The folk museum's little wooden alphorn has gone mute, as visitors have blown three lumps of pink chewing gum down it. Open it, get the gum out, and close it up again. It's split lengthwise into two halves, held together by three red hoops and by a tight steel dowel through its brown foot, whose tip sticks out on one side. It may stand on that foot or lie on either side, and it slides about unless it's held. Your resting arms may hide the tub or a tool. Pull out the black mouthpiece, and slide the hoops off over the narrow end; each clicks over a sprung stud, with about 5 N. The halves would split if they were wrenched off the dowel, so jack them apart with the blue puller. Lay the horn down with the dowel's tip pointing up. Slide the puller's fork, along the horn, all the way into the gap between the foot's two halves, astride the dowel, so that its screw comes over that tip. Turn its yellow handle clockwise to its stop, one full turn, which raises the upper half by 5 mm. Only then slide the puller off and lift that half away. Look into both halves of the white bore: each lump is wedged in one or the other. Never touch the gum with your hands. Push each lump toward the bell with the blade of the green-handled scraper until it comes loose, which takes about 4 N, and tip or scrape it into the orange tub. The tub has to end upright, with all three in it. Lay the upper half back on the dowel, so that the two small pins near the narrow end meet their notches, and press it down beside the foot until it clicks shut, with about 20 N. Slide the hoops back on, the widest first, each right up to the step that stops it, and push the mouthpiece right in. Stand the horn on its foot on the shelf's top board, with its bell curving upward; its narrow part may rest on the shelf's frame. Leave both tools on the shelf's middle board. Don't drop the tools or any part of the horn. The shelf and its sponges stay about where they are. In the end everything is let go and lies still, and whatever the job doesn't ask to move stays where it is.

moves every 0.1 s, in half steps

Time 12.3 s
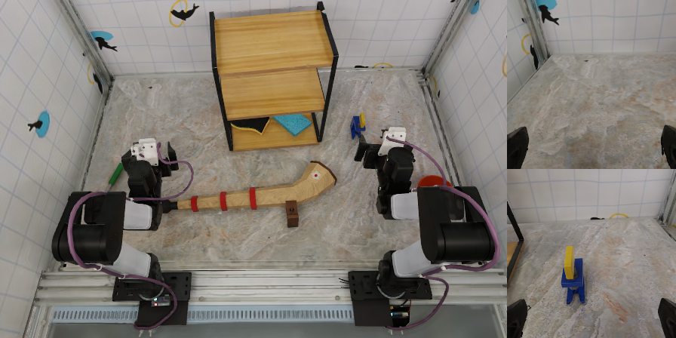C560 R583707391506526596600502493096 L420706387482521596598508517096

R496514505487498500500 L497520500486504501500
R493530508474498499500 L493540499473506503500
R489532519463496500500 L483552501459508505500
R485520529460494500500 L479544506455512506500
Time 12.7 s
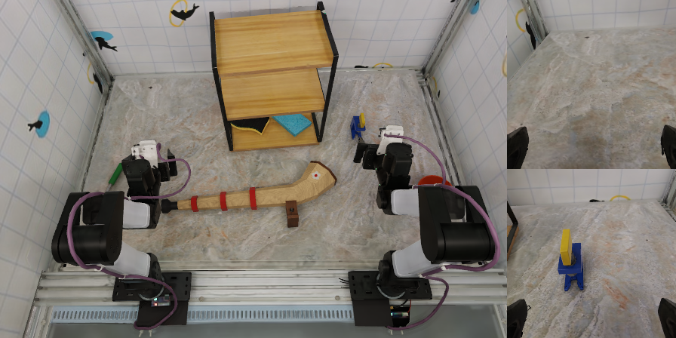C560 R583711392506538592600501493096 L418713386482535592598512515096

R483510533460492500500 L475528508457514508500
R479512527457492500500 L476526503455516506500
R476514522455490501460 L476528498454516505500
R473518519452490501460 L477528493452518504500
